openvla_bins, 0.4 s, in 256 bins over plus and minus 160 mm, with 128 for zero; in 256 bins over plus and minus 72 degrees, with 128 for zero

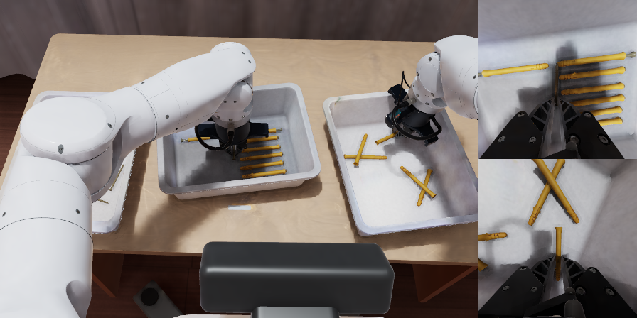R 352 -59 987, -7 38 92, -44 -84 31, 7. L -11 -7 960, 0 51 86, 100 -1 1, 5. Camera 835, 0 -51 -86

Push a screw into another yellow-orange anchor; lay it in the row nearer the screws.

128 125 123 128 128 128 0 128 126 123 128 128 128 0
